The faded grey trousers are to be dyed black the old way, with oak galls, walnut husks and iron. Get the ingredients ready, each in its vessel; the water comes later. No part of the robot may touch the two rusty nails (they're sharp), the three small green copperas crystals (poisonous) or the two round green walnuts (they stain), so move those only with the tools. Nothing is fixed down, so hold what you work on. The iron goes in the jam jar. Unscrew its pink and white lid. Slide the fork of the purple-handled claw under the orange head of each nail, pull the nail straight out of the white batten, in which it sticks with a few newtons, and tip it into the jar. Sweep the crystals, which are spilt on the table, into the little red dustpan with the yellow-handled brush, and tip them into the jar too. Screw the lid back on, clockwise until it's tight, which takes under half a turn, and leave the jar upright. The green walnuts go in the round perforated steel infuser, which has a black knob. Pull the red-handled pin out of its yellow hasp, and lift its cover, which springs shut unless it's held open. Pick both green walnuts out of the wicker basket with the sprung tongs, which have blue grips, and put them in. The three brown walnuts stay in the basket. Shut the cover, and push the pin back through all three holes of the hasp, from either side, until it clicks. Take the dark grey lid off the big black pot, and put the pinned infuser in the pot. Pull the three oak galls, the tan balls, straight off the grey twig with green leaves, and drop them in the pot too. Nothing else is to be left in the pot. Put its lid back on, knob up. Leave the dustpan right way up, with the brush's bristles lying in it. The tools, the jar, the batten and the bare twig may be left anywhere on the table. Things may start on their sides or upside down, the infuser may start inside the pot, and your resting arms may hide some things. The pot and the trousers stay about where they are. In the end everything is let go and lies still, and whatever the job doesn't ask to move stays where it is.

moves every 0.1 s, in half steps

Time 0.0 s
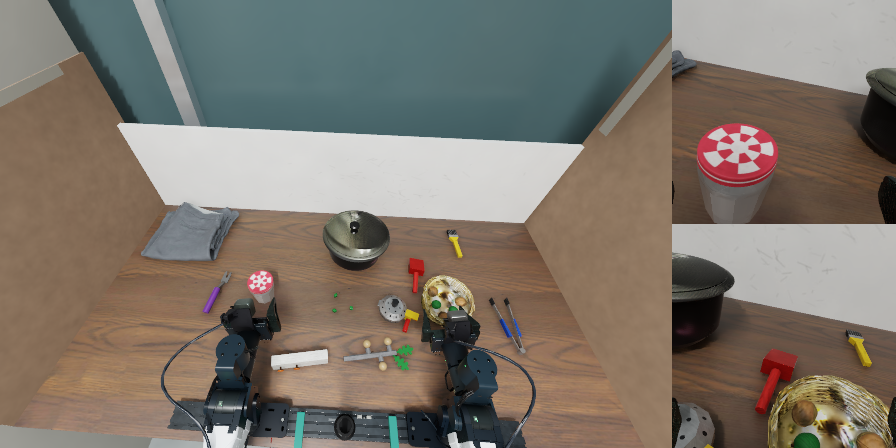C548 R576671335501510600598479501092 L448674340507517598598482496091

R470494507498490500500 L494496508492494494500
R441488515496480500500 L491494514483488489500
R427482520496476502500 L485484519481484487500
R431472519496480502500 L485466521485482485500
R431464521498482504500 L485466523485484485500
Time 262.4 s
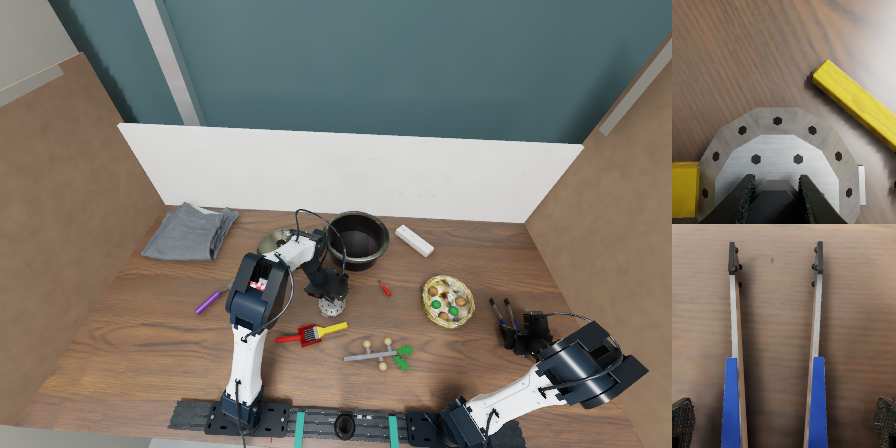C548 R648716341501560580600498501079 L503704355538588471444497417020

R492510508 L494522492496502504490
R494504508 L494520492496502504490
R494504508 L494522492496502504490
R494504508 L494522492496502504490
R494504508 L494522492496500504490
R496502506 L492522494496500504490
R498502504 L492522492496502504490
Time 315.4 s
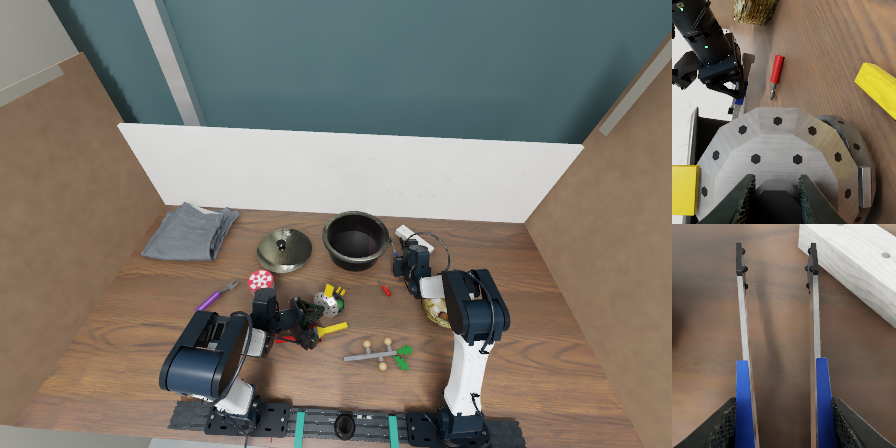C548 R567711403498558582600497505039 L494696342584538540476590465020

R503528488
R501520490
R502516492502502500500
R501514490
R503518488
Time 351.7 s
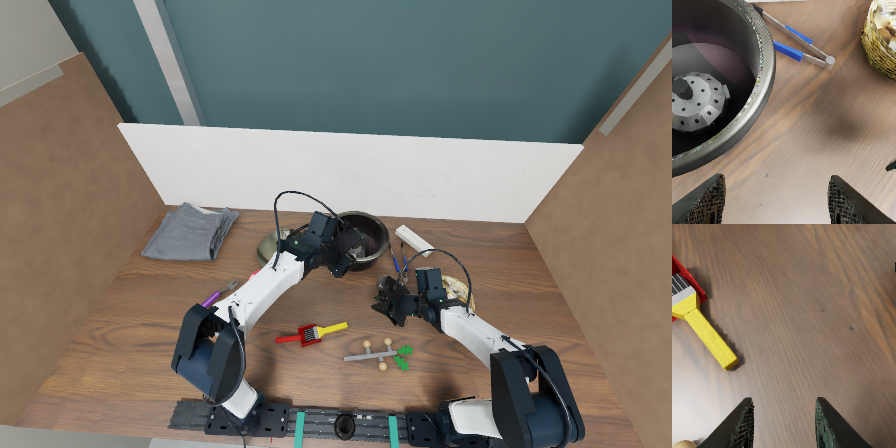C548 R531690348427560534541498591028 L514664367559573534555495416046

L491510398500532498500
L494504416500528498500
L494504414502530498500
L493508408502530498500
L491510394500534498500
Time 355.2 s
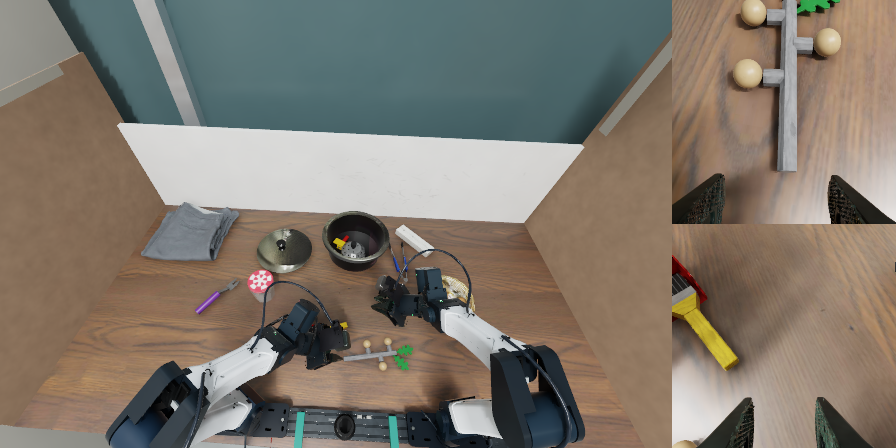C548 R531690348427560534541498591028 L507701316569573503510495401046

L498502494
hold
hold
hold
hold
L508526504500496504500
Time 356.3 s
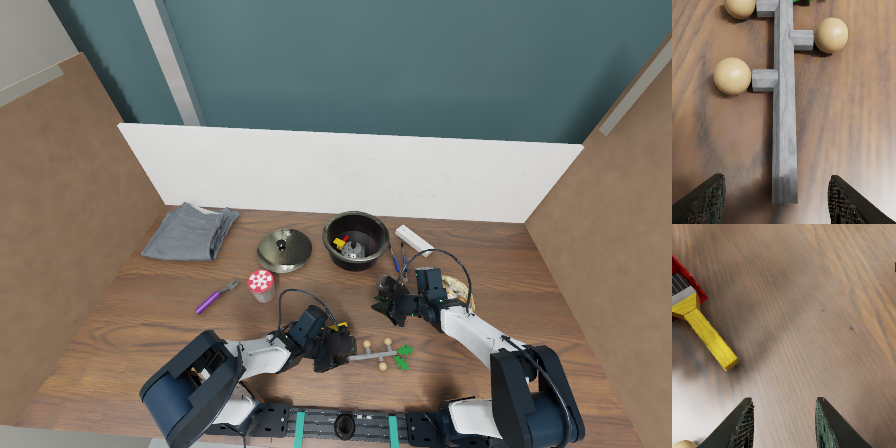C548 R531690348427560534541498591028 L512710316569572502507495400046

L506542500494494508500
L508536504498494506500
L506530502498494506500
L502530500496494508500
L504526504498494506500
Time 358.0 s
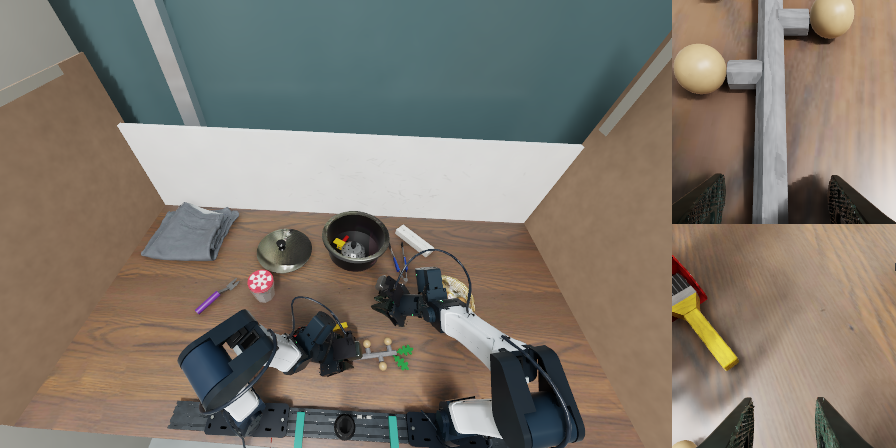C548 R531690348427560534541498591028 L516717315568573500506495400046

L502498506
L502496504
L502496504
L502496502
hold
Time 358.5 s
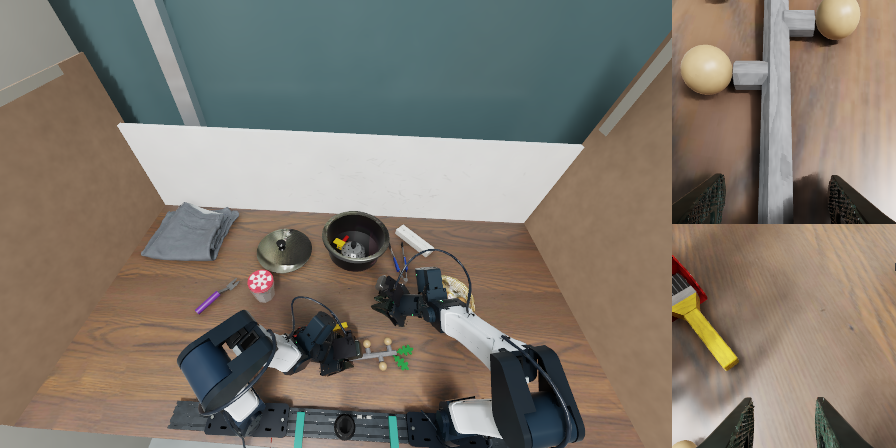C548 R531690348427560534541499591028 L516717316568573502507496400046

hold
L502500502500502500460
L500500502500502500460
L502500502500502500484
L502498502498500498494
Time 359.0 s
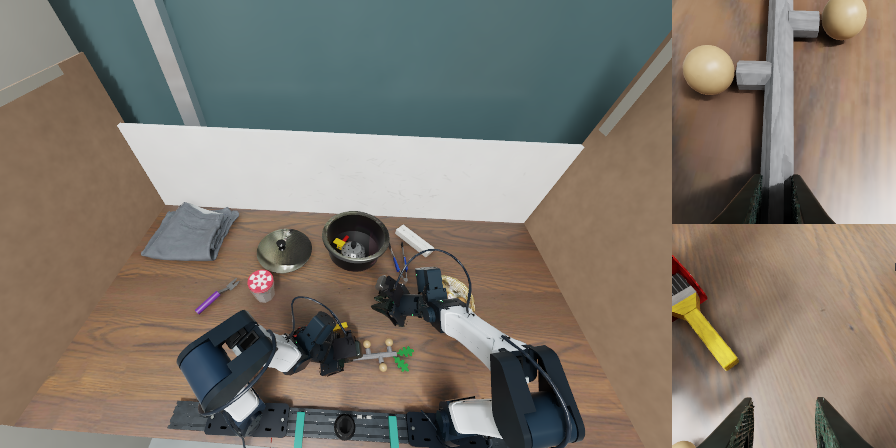C548 R531690348427560534541499591028 L516717316568573502507496400013

L502498502500500498494
L502498500500502498494
L506450510502502494490
L511402521505502490490
L514398549507512486490
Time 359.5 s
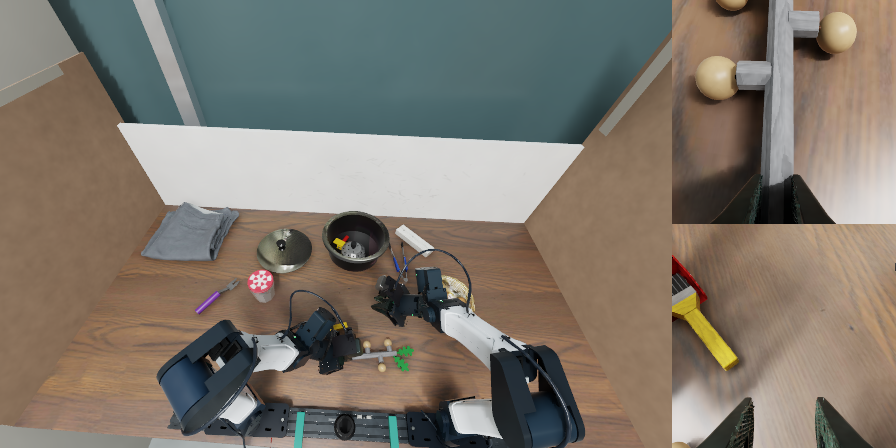C548 R531690348427560534541499591028 L515710317568574500507494400013

L520418579507522484490
L511458560505522490490
L509480552505526490490
L505488556504524492490
L504488578504522492490
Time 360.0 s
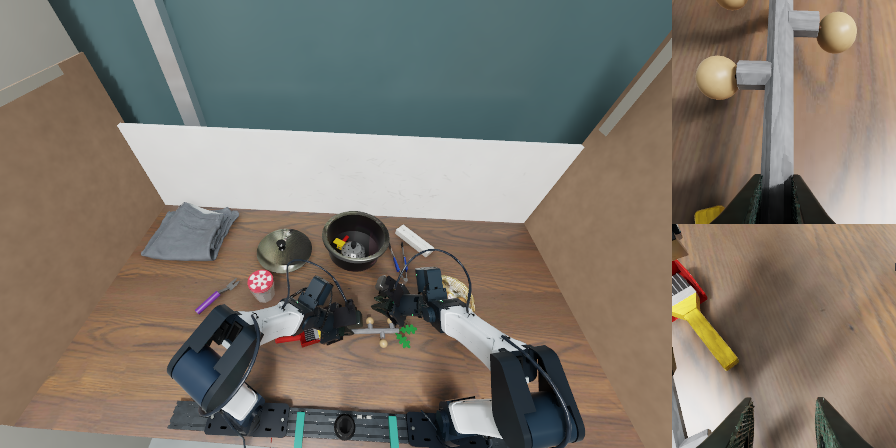C548 R531690348427560534541499591028 L516703332569572494499494400013

L507488558506520492490
L507490558507520490490
L503494564506520492490
L500498580506520494490
L501496562508516494490
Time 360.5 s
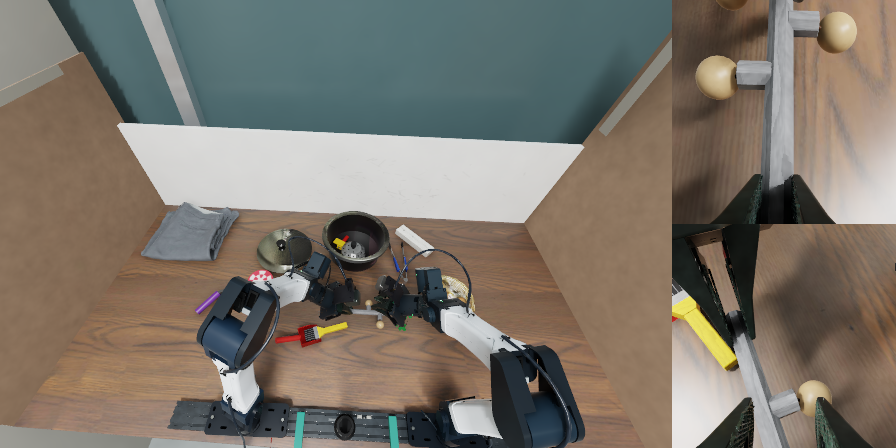C548 R531690348427560534541499591028 L516702347569572489490495401013

L503508558508522492490
L501520556504526494490
L500522548506522494490
L501532522506516494490
L502536500504512496490
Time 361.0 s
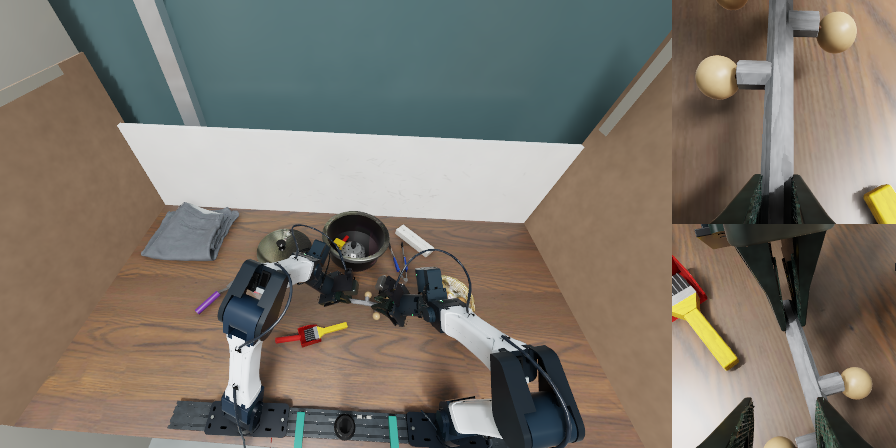C548 R531690348427560534541499591028 L516706356567572484479497402013

L502542492498508496490
L500542492496506498490
L499538488496504498490
L499530488
L499528484494500500490
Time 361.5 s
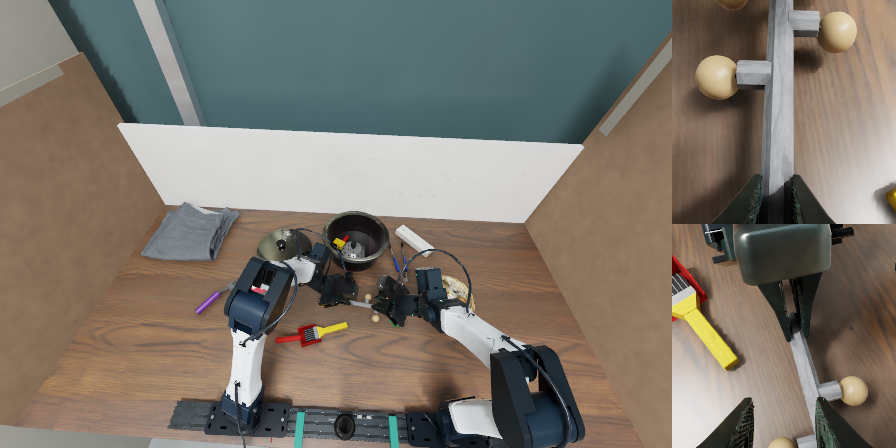C548 R531690348427560534541499591028 L516710357567572484477500403014

L497534480490500502490
L497538478488498505490
L495542480490498502490
L495542482490498502490
L493538480488498503490
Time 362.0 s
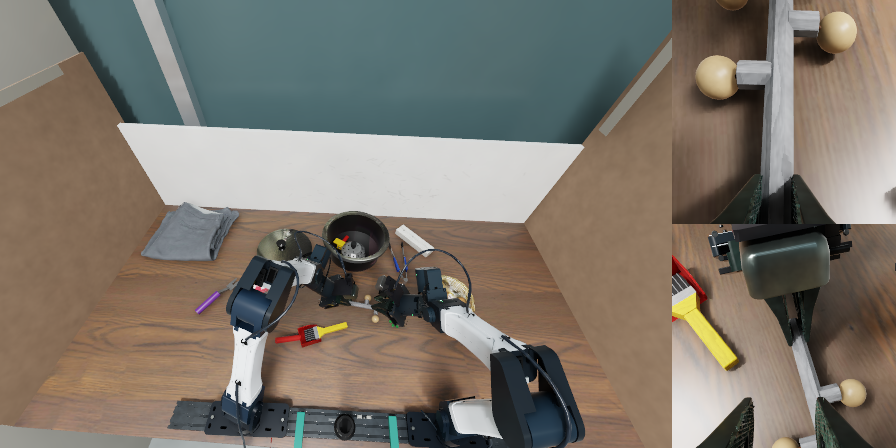C548 R531690348427560534541499591028 L516713357567572484478499403014

L493532478488498503490
L495526480490500502490
L495524482492500502490
L495524482492500502490
L495522482492500502490
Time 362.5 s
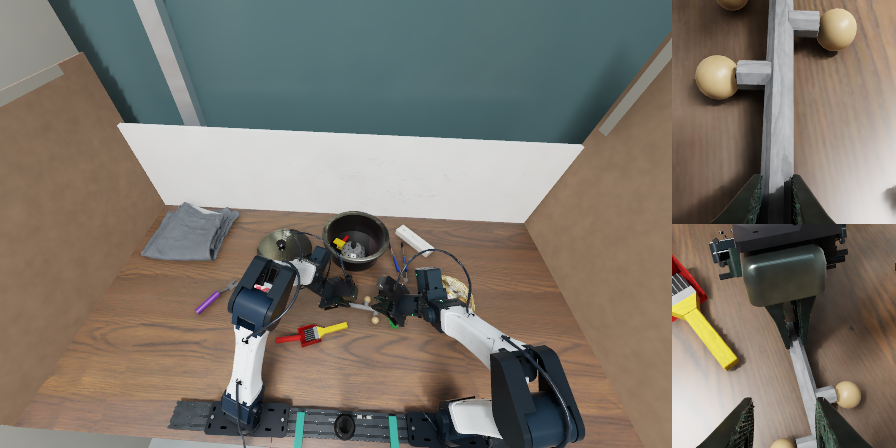C548 R531690348427560534541499591028 L516715356567572483478498403014

L495520484492500502490
L497512488
L500506494
hold
hold
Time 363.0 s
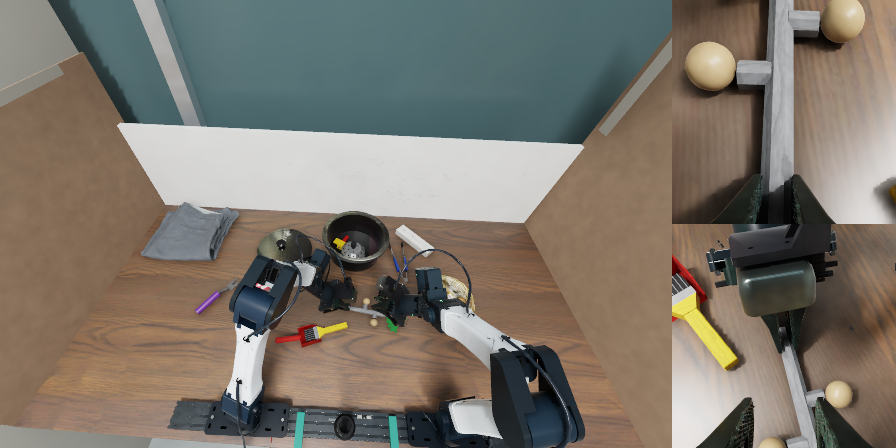C548 R531690348427560534541499591028 L515717355566573481478495403014

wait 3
R502508504498516502500 L495514488498500500490
R502514510496534502500 L491532478496500500490
R508524506488548505500 L491526484
R512524503484556507500 L492522492498500506490
R518522505483562511506 L492522492498500508490
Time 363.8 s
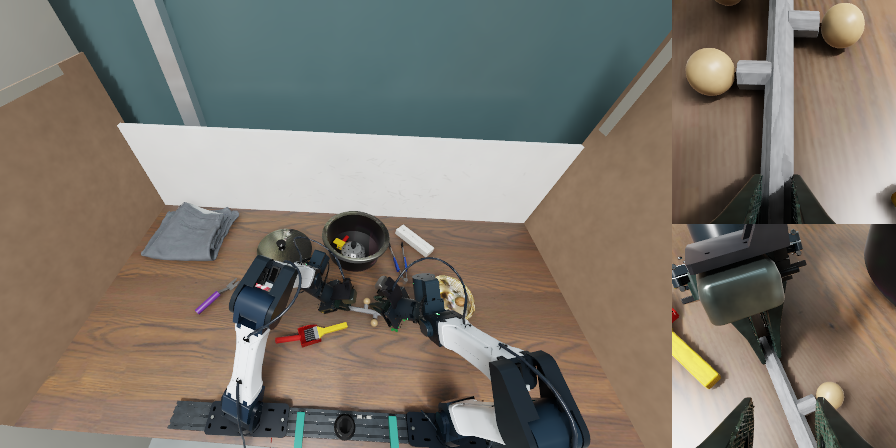C548 R531692350433557548558500581029 L516717355569570482478497403014

R520522507483564513506 L492522492498500508490
R520522507483564513505 L492522492496500508490
R522522509485564513500 L492522492496500508490
R524526509485564511500 L492522492498500508490
R526532509485564511500 L492522492498500508490
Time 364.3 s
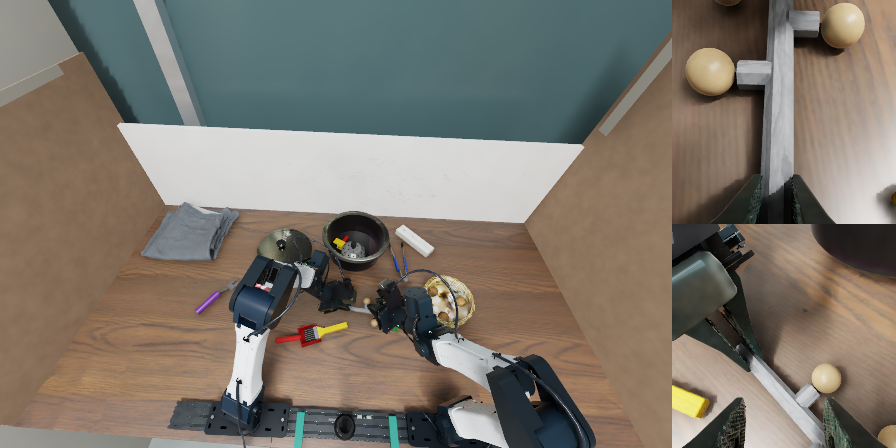C548 R532696351447556563581511558035 L516717355569570482478497403014

R526528509487564511500 L492522492498500508490
R526530509487566511500 L492522492498500508490
R523520517491566512506 L492522492498500508490
R521506525495566514506 L492522492496500508490
R523508523495566512500 L492522492498500508490
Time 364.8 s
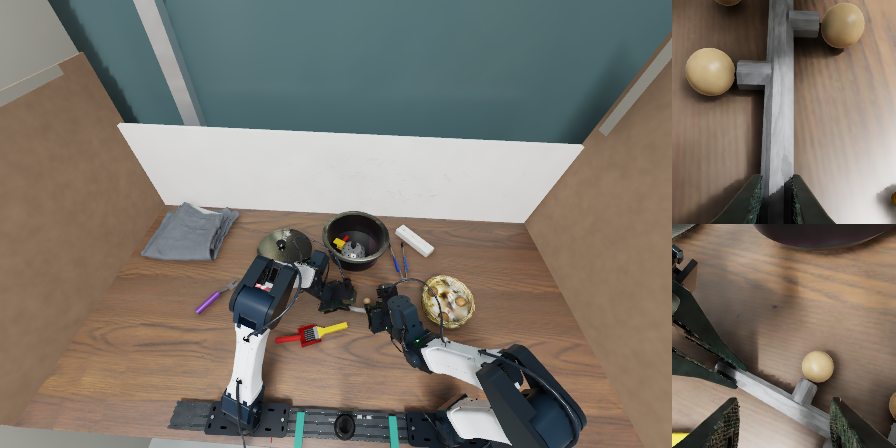C548 R532701351465559573594520528040 L516717355569570482478497403014

R521508521495566512500 L492522492498500508490
R515502523499566512500 L492522492496500508490
R515500521499566512500 L492522492496500508490
R513500521501564512500 L492522492498500508490
R513496521503562512500 L492522492498500508490
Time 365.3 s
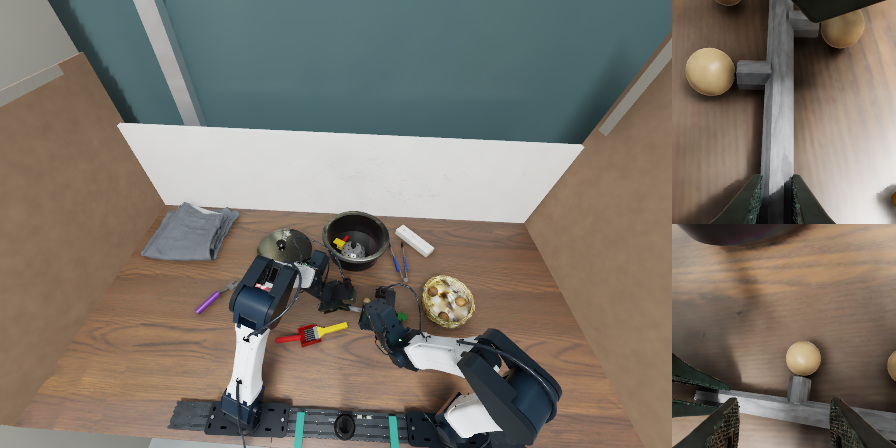C548 R532705352487563577596526495040 L516717355569570482478497403014

R513492517504552510500 L492522492496500508490
R515490511504532508500 L492522492496500508490
R516492505504516504500 L492522492498500508490
R514496501502506500500 L492522492498500508490
R512496501 L492522492498500508490
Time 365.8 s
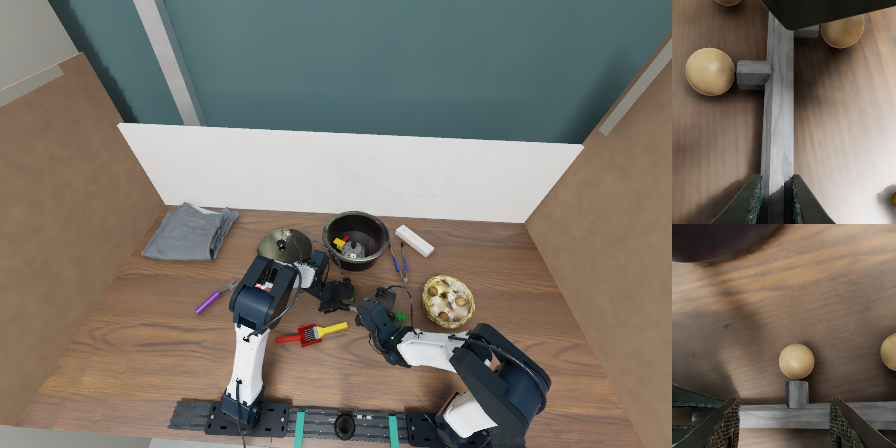C548 R532705353495563577594529483040 L516717355569570482478497403014

R510496499 L492522492496500508490
R510496499 L492522492498500508490
R510496499 L492522492498500508490
R510496499 L492522492498500508490
R510496499 L492522492498500508490
R510496499 L492522492498500508490
R510496499 L492522492498500508490
R508498500 L492522492498500508490
R506498500 L492522492498500508490
L492522492498500508490
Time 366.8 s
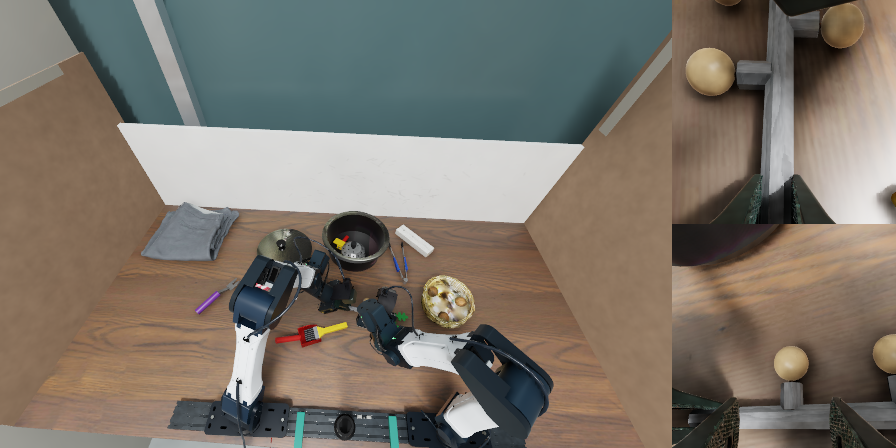C548 R533705352496563578594529482040 L516717355569570482478497403014

L492522492496500508490
L492522492498500508490
L492522492498500508490
L492522492498500508490
R501516518 L492522492496500508490
R500530532500498502500 L492522492496500508490
R497534528 L492522492498500508490
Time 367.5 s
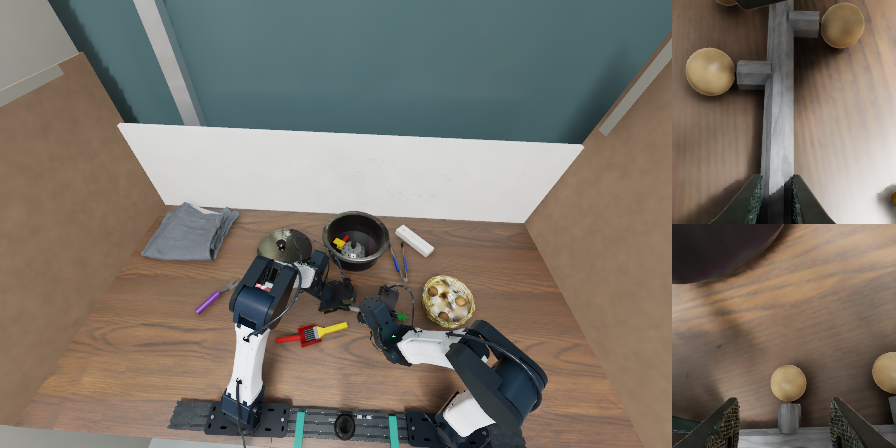C548 R535706355498561579593530480040 L516717355569570482478497403014

R493540520494492498500 L492522492498500508490
R485532523496492500500 L492522492498500508490
R485532523498492498500 L492522492496500508490
R483526523498492500500 L492522492498500508490
R481518525500494500500 L492522492498500508490
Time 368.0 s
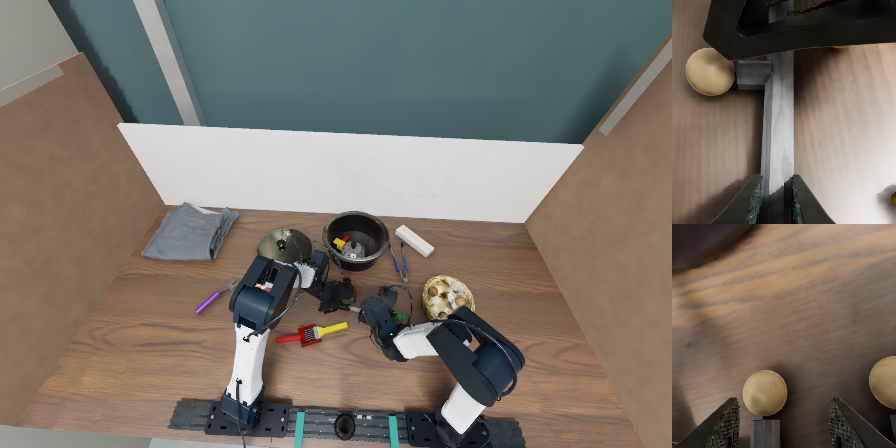C548 R536712358498563578594529479040 L516717355569570482478497403014

R481514525500494502500 L492522492498500508490
R481510521500494502500 L492522492496500508490
R483514517 L492522492496500508490
R481518515500496500500 L492522492498500508490
R481524515 L492522492498500508490
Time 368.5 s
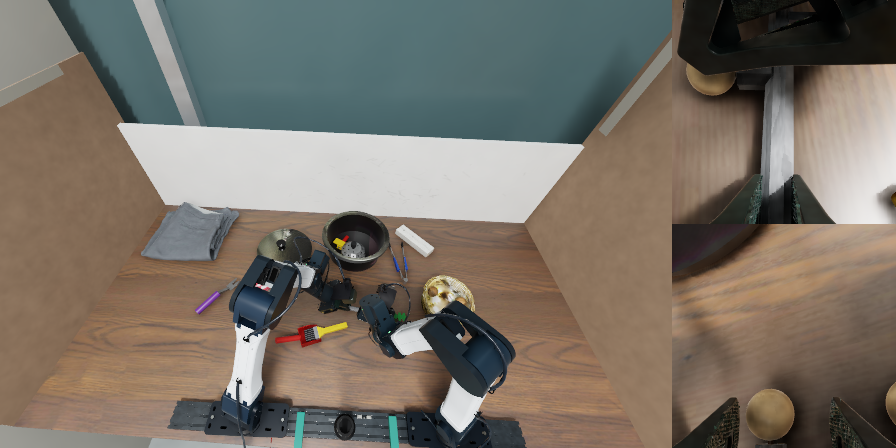C548 R535713361498561579593530479040 L516717355569570482478497403014

R483524511 L492522492496500508490
R484522505 L492522492496500508490
R486518503496496500500 L492522492498500508490
R486518501496494500500 L492522492498500506490
R486518501496494500500 L492522492496500508490
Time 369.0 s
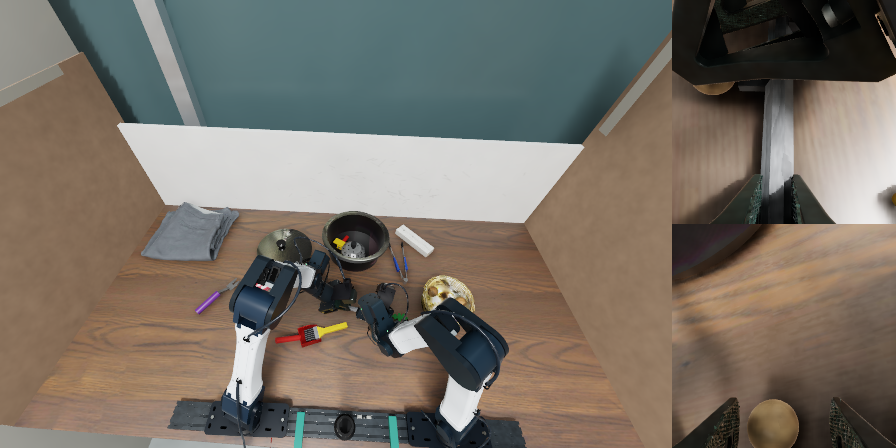C548 R535714362499560580593529479040 L516717355569570482478497403014

R486516499496494500500 L492520492496500506490
R488514497494496500500 L492520492496500506490
R490512497494496500500 L492520492496500506490
R492512496496496500500 L492520492496500506490
R494512494 L492520492496500506490
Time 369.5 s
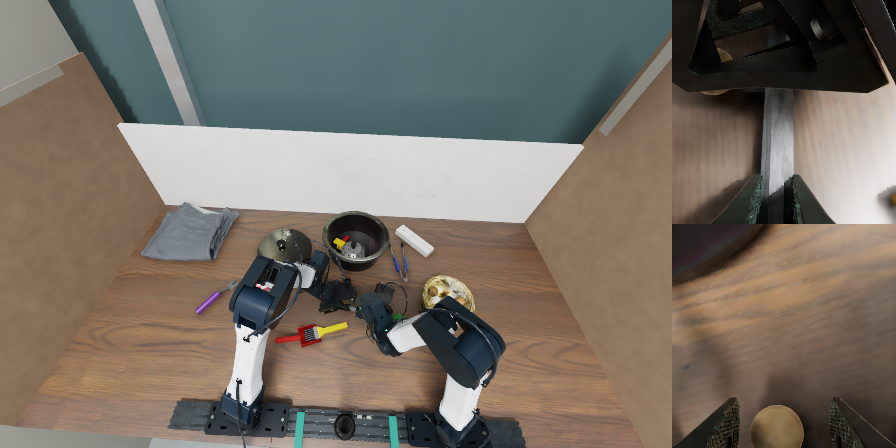C548 R534714363499560580593529479040 L516717355569570482478497403014

R494512494 L492520492496500506490
R496510496 L492520492496500506490
R496510494490496502500 L492520492496500506490
R496512494486494503500 L492520492496500506490
R492510494484492505500 L492520492496500506490
R490506493482490509500 L492520492496500506490
R490506493480490509500 L492520492496500506490
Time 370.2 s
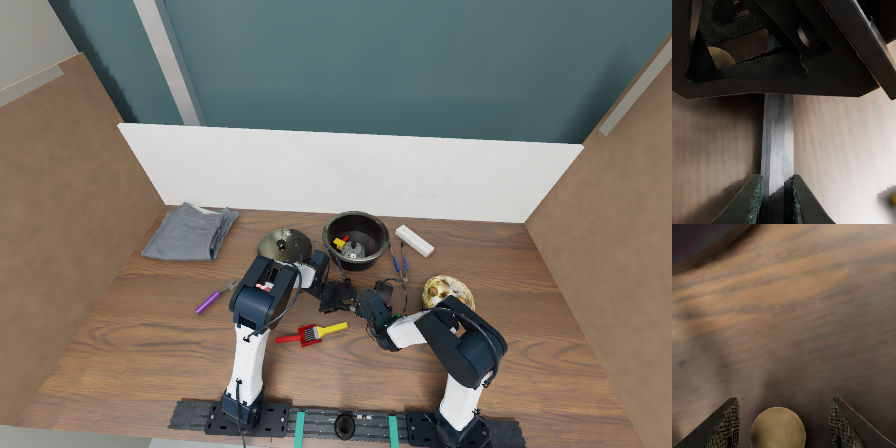C548 R534715363498566575594527479040 L516717355569570482478497403014

R492504492480490509500 L492520492496500506490
R492502492482490509500 L492520492496500506490
R492500492483490511500 L492520492496500506490
R492500492482490509500 L492520492496500506490
R492498492482490509500 L492520492496500506490
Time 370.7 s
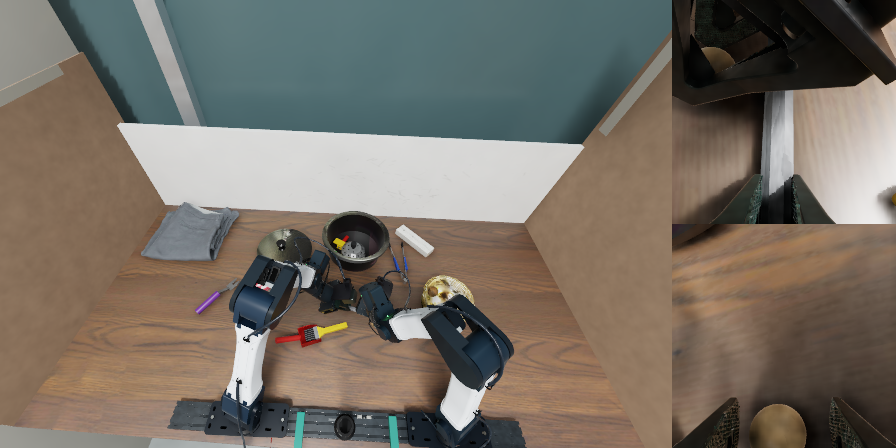C548 R533717363493574567594528479040 L516717355569570482478497403013

R494496492488492507500 L492520492496500506490
R492496492494492506500 L492520492496500506490
R494496492496494504500 L492520492496500506490
R494498490496494504500 L492520492496500506490
R494498492496494504500 L492520492496500508490
R494498490496496504500 L492520492496500506490
R496498490496496504500 L492520494498500506490
R494498490496496504500 L492520492496500506490
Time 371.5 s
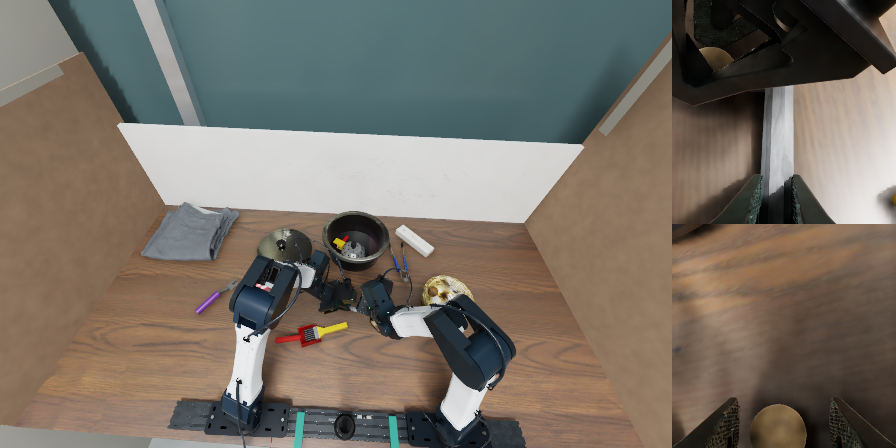C548 R533717363491576565594528480040 L516717355569570482478497403013

R496498490496496504500 L492520492496500508490
R496498492 L492520492496500508490
R498498492 L492520492496500506490
R500498494 L492520494498500506490
R502500496 L492520492496500508490
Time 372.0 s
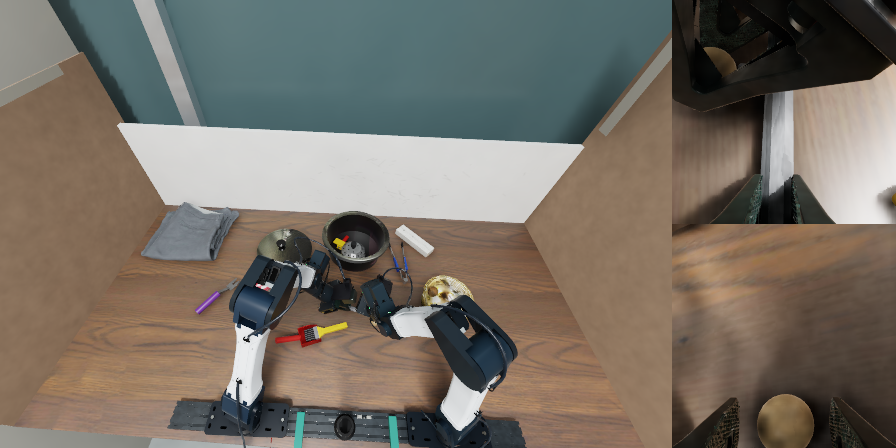C548 R532717362489577563594530481040 L516717355569570482478497403013

L492520492496500508490
R504500498 L492520492496500506490
R504500498 L492520494498500506490
R504500500 L492520492496500508490
R504500500 L492520492496500508490
R504500500 L492520492496500508490
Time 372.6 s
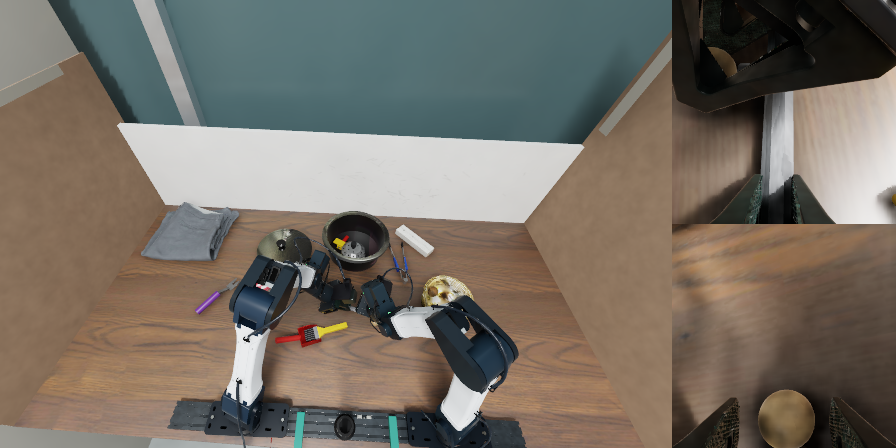C548 R532717362488577563594530481040 L516717355569570482478497403013

R504500500500500498470 L492520494498500506490
R504500500500500498470 L492520494498500506490
R500496504502500500486 L492520492496500508490
R498496504502500500488 L492520492496500508490
R498496504502500500488 L492520492496500508490
R498496504502500500488 L492520494498500506490
R503504520502500498490 L492520494498500506490
R508512534504502496490 L492520492496500508490
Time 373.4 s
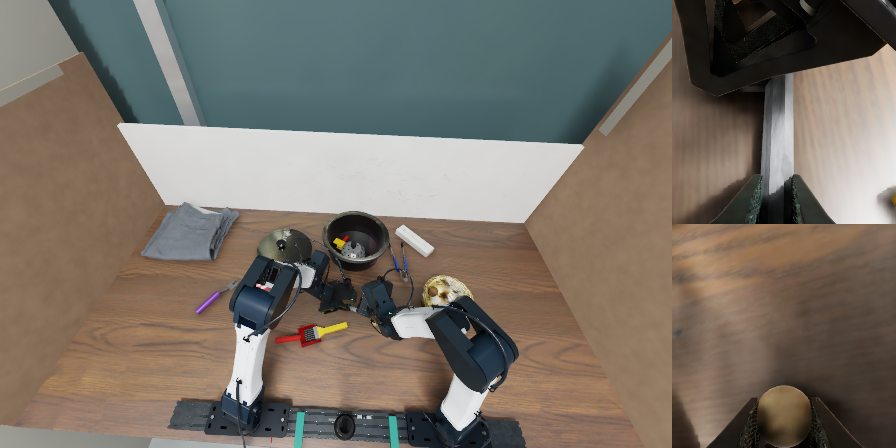C548 R533717361488577562594529481022 L516717355569570482478497403013

R512512549508504494490 L492520492496500508490
R519508561510506492490 L492520492498500506490
R525508563515510487490 L492520494498500506490
R529506559521514485490 L490520493498500508490
R527506555525514485490 L492520492498500508490
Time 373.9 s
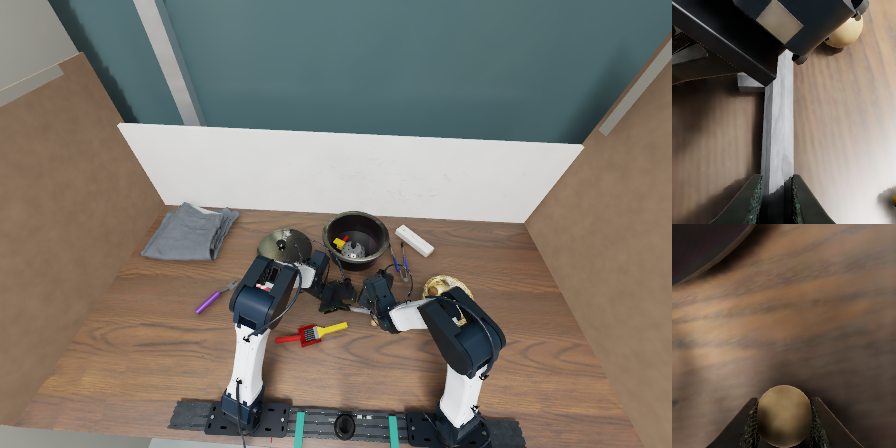C548 R535717371492570571593530480022 L516717355569570482478496402013

R527506551523514485490 L492520492498500508490
R524498533517510487490 L492520492498500506490
R521490517510506492490 L492520492498500506490
R524458509508502496490 L492520492498500508490
R526426507506500500490 L490520493498500508490
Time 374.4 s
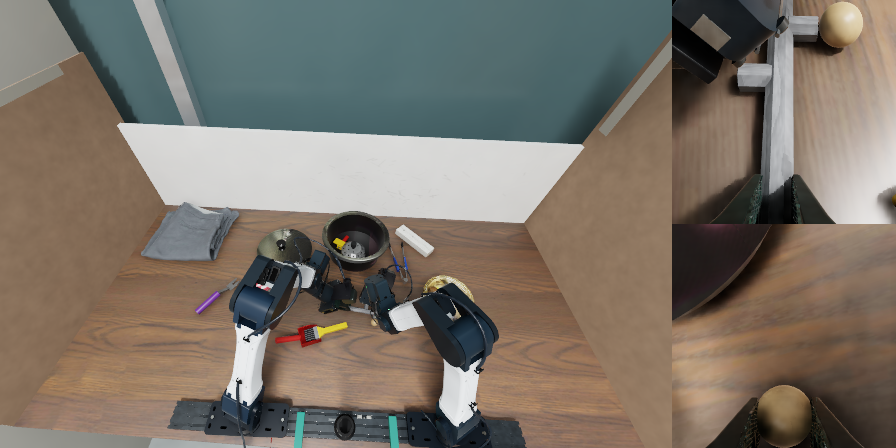C548 R539716374498566575594527479022 L516717355569570482478496402013

R520382501508500502490 L490520493498500508490
R506354498512498501490 L492520492498500508490
R496344496512498503490 L492520492498500508490
R490338501514500503490 L492520492498500508490
R488330509514502503490 L490520493498500508490
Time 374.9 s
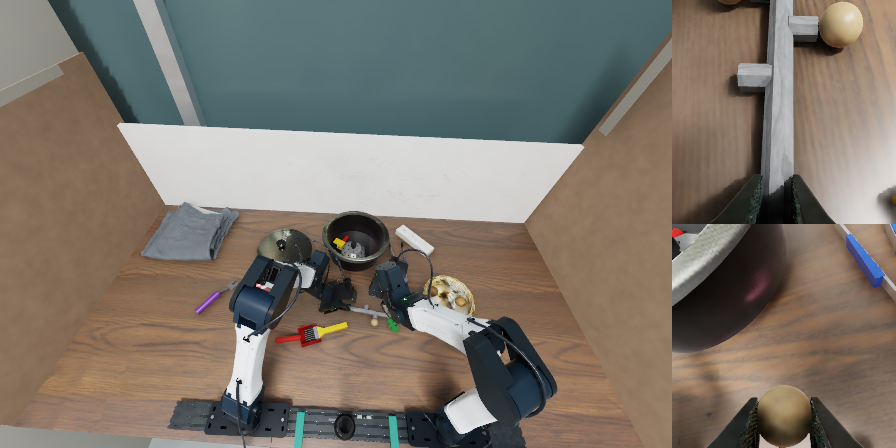C548 R543692369499568573594525478022 L516717355569570482478496402013

R491328510514504503490 L492520492498500508490
R480370541506508494490 L492520492498500508490
R471414568499512484490 L490520493498500508490
R462462588493514478490 L492520492498500508490
R462496588489514477490 L492520492498500508490
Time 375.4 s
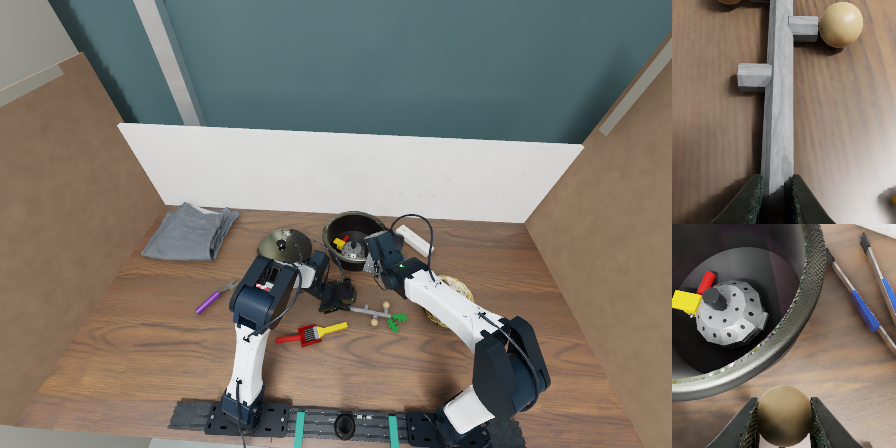C548 R538675377508573568596514474023 L516717355569570482478496402013

R471496570495512482490 L492520492498500508490
R470492572497510486490 L492520492498500508490
R468494576495510484490 L492520492498500508490
R469496568499508488490 L490520493498500508490
R471506562499508488490 L490520493498500508490
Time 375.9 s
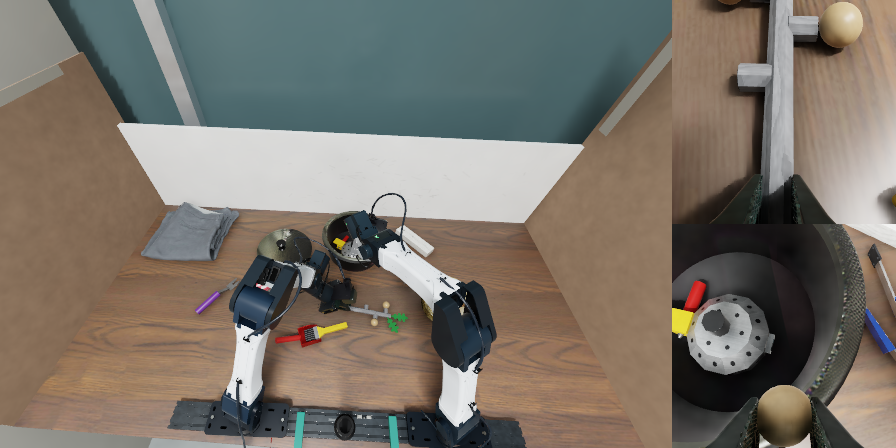C548 R533678389518578560595501470023 L516717355569570482478496402013

R473506555499508488490 L490520493498500508490
R471506558501508490490 L492520492498500508490
R480506539504506492490 L490520493498500508490
R488506533506504496490 L492520492498500508490
R492506530506504498490 L492520492498500508490
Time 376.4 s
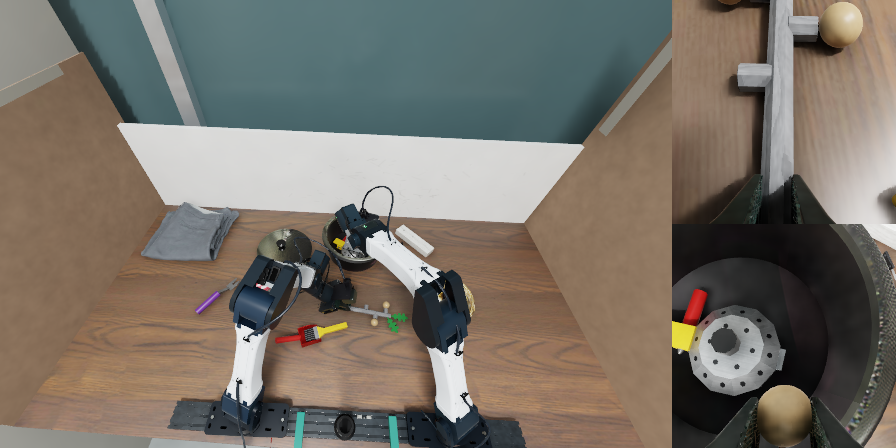C548 R530681396522579557595496469023 L516717355569570482478496402013

R492508532506504498490 L490520493498500508490
R494512530 L490520493498500508490
R495514528 L492520492498500508490
R495510528 L492520492498500508490
R496508530506502500490 L492520492498500508490
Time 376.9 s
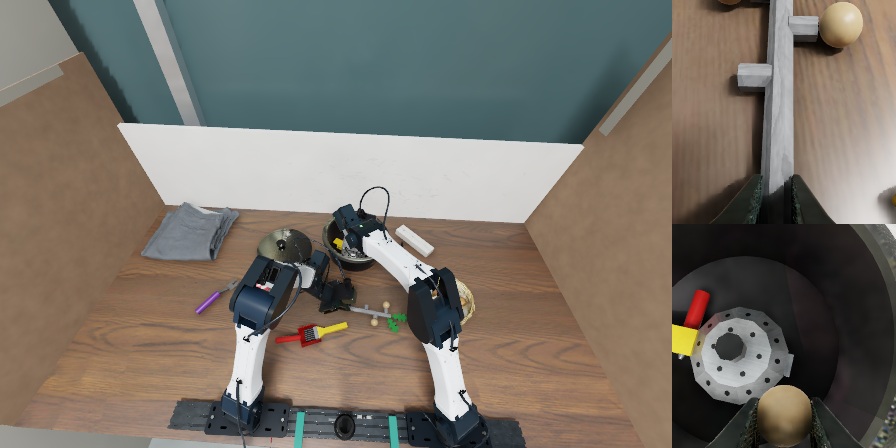C548 R528684398523579557595495469023 L516717355569570482478496402013

R496506532506502502490 L490520493498500508490
R497502528506502500490 L490520493498500508490
R497500524506502500490 L492520492498500508490
R497498522506502500490 L492520492498500508490
R497498520506502500490 L490520493498500508490
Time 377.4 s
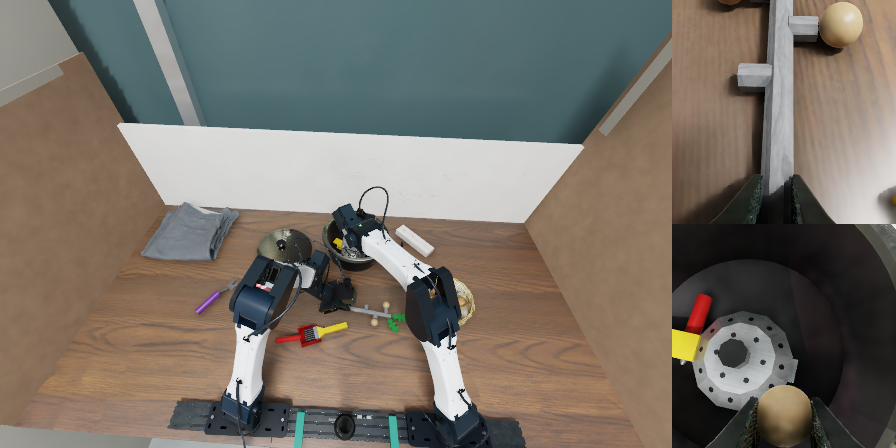C548 R528685400523579557595496468023 L516717355569570482478496402013

R499498520506502500490 L490520493498500508490
R499500520 L490520493498500508490
R501500514 L492520492498500508490
R502500510 L490520493498500508490
R504496506 L492520492498500508490
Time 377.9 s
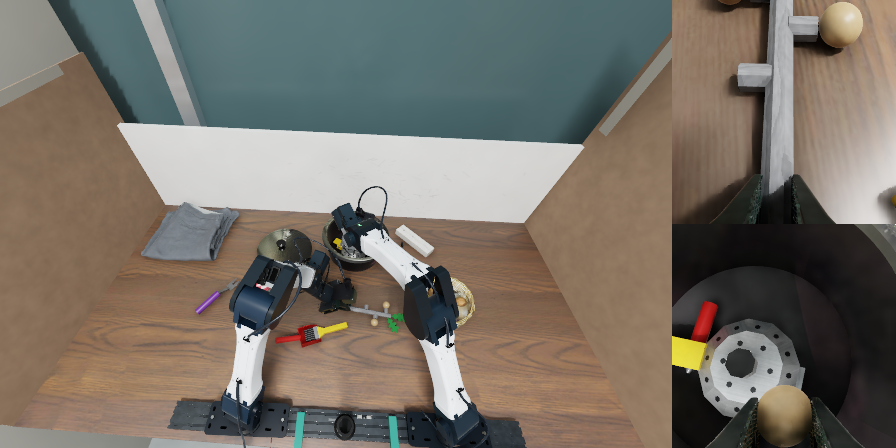C548 R528685402523578558595497468023 L516717355569570482478496402013

R504496504 L492520492498500508490
R502496502 L490520493498500508490
L490520493498500508490
L490520493498500508490
L492520492498500508490
